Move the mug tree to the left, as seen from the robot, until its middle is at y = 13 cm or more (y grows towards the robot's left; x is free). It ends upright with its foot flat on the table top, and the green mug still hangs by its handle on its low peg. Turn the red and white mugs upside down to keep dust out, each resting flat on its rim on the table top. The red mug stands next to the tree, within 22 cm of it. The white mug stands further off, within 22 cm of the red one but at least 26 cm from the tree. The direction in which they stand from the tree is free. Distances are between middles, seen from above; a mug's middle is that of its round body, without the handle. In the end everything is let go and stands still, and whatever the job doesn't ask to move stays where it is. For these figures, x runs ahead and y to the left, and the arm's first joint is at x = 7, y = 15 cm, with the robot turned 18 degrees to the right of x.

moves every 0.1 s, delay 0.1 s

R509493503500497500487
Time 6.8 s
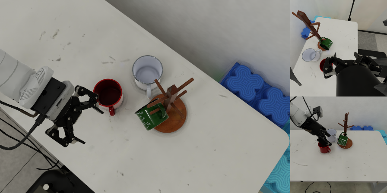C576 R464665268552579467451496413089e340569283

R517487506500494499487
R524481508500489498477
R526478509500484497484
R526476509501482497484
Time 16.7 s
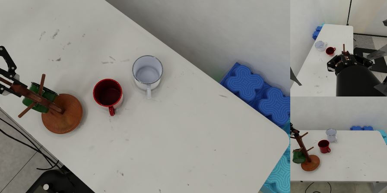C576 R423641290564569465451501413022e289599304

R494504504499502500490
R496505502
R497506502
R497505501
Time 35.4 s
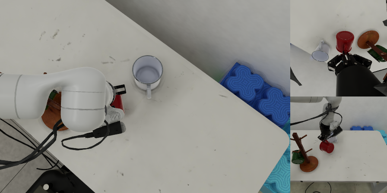C576 R466689301494596526402499479014e395580274

R501504501481500495490
R501506500481499495490
R500507499481499495490
R500508499481500495490
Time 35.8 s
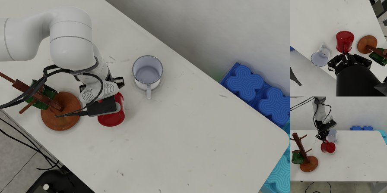C576 R466691301500600499402500479014e389585294

R500509499481499496490
R500510498481499496490
R500511497481499496490
R499512496481499496490
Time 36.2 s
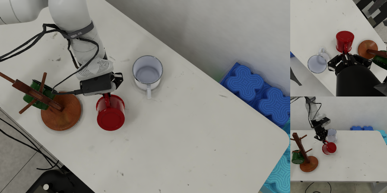C576 R466694300505596472402500479014e384595312

R499513495481499495490
R498514495481499495490
R498515494481500496490
R498516493481500496490
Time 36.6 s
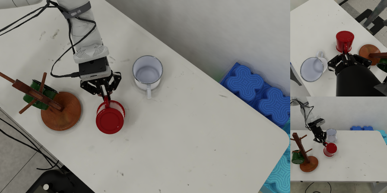C576 R465700298511585448402500479014e380609327

R498517492480499496490
R497517492480499497490
R498518493483499497490
R499516494487499497490
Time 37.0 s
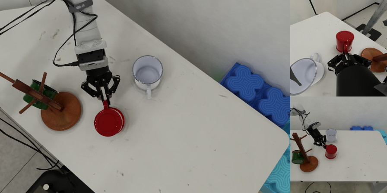C576 R464706294515567427402500480014e378625337

R499510495491500498490
R500508496493500499490
R501506497495500499490
R500506498496500499490
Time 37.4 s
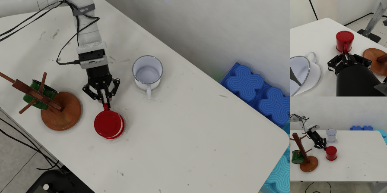C576 R464712293517557420402500480014e378636341

R500503498496500499490
hold
R501501499
R502501499
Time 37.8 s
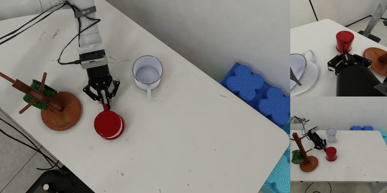C576 R464714293517555418402500480014e378639342

R501502499
R501502499
hold
hold
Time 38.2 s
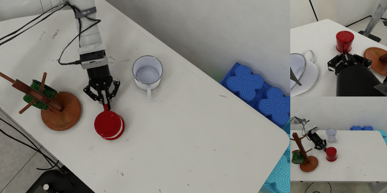C576 R464715292517554418402500480014e378639342

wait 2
R500500500500499500523
R500500500500499500523
R500499500500500500518
hold
R498493509
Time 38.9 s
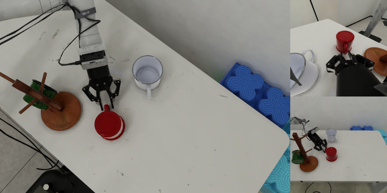C576 R464715292518554418402500479035e378639342

R496488518
R496480527504500501500
R497474530508501502500
R505470521514501502500
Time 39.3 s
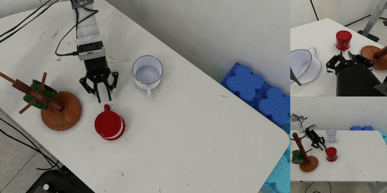C576 R462708302515559420402499480035e380635340

R511471512518501503500
R514471505520503502505
R515475503520503503505
R517479501520502503500
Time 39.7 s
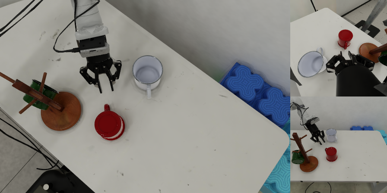C576 R466700305511576436402499482038e385621332

R518481500520503503500
R518482499519503503500
R519484499519502503500
R519487500520502502500
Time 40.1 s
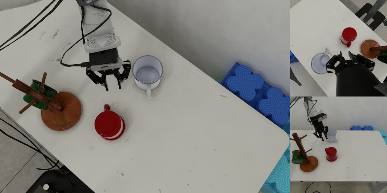C576 R473693306506591460401499484039e393607318

R519487499520503502500
R519488497520503503500
R520490497520502503500
R521491497520502502505
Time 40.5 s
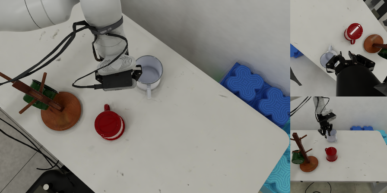C576 R480689306501599487401500487039e403598301

R522491497520502502505
R523492497520503503500
R524494496520503503500
R524496496518502502500
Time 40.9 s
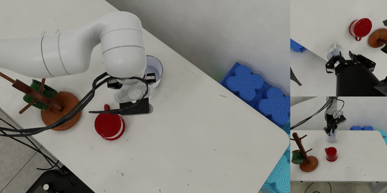C576 R489686306498599516400500490043e413595282

R522498496515502501500
R515499498511501501500
R512500499508501501500
R511501500507501501500
